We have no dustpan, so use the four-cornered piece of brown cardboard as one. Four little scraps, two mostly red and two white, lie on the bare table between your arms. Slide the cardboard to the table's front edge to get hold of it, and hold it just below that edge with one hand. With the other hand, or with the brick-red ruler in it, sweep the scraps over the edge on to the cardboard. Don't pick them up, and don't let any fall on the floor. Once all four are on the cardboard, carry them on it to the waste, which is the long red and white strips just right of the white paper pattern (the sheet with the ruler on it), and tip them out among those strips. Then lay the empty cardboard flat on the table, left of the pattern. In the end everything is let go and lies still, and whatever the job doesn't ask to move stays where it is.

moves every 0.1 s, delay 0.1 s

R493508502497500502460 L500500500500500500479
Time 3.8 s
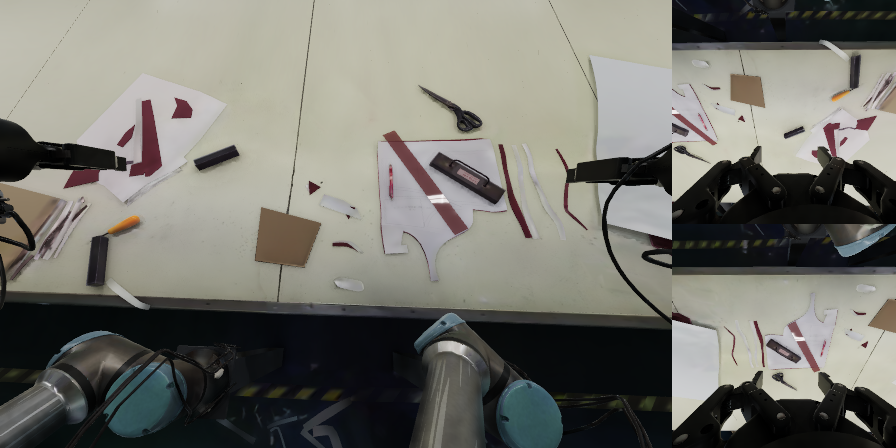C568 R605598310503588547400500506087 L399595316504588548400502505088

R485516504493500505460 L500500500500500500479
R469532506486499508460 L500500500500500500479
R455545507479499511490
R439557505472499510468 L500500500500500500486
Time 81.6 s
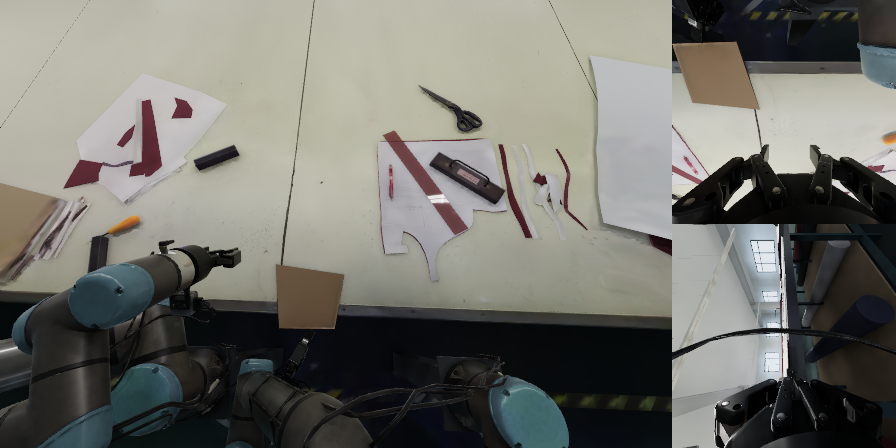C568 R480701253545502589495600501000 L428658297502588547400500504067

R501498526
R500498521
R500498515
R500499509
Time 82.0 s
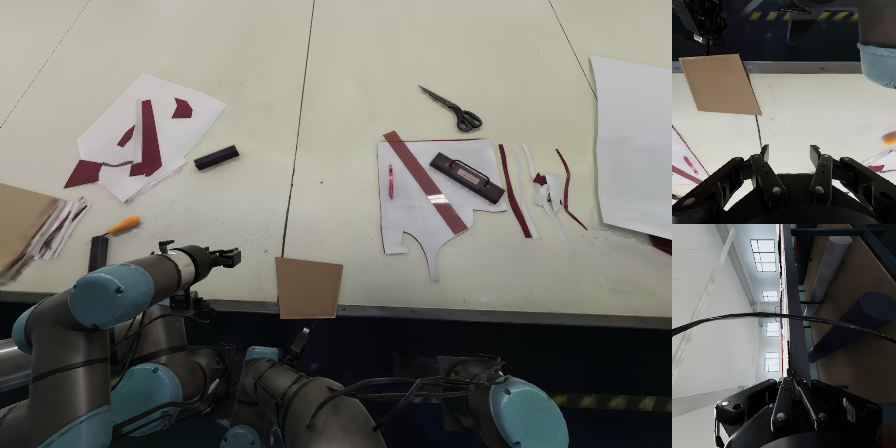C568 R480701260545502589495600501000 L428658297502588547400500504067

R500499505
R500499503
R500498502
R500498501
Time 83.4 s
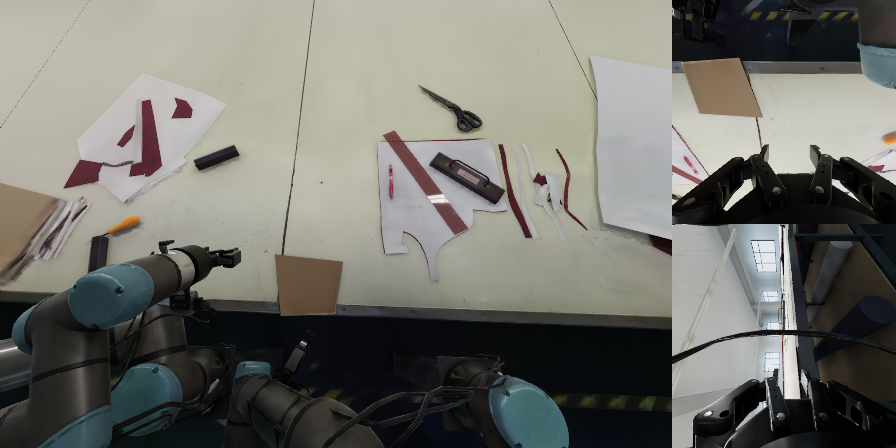C568 R480695251545502589495600500045 L428658297502588547400500504067

R499492491501500500517
R499496496
R499498498
R499500499
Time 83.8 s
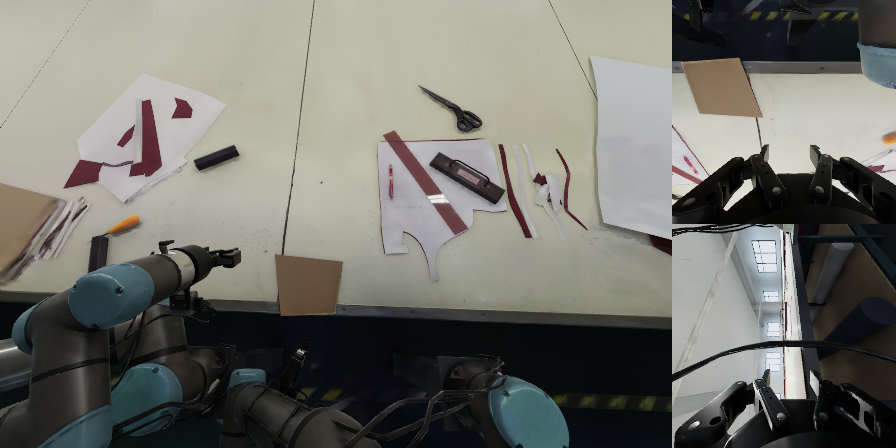C568 R479692248545501589495600501066 L428658297502588547400500504067

hold
hold
hold
hold
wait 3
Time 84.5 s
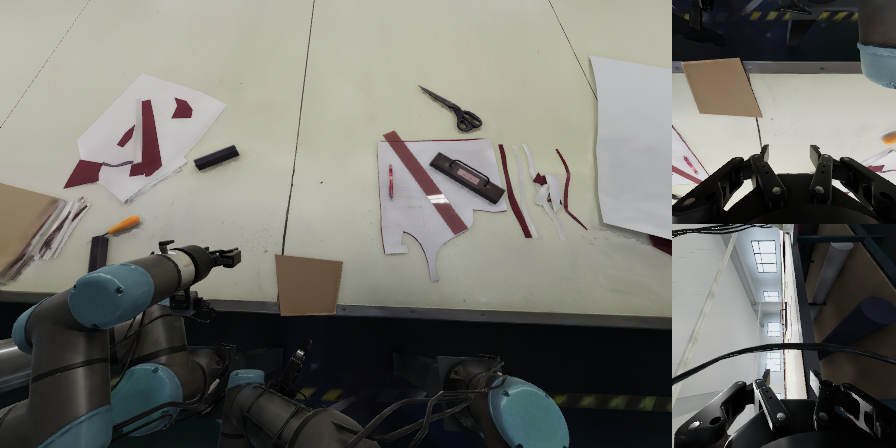C568 R479692248545501589495600501066 L428658297502588547400500504067

hold
hold
hold
hold
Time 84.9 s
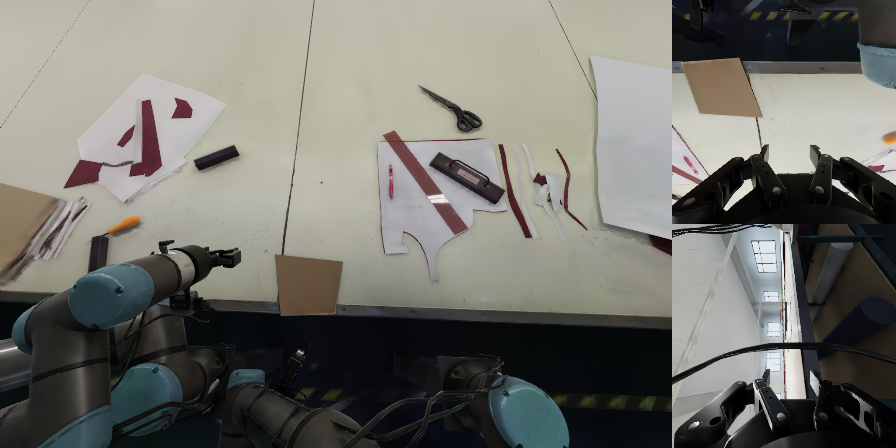C568 R479692248545501589495600501066 L428658297502588547400500504067

hold
hold
hold
hold
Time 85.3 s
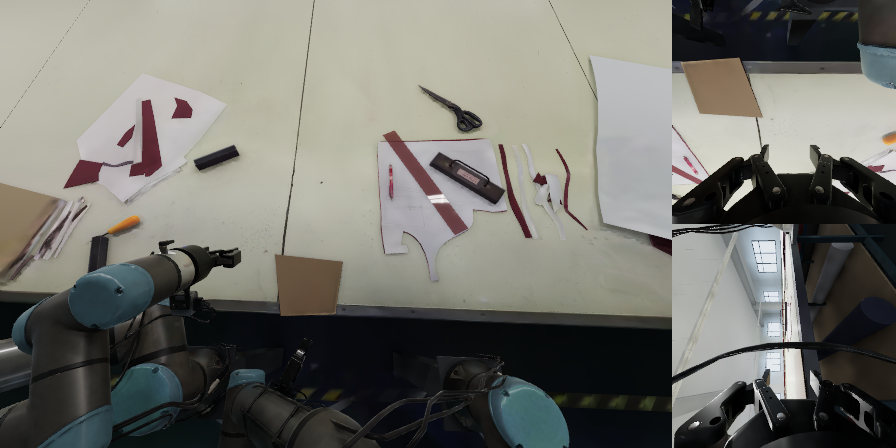C568 R479692248545501589495600501066 L428658297502588547400500504067

done
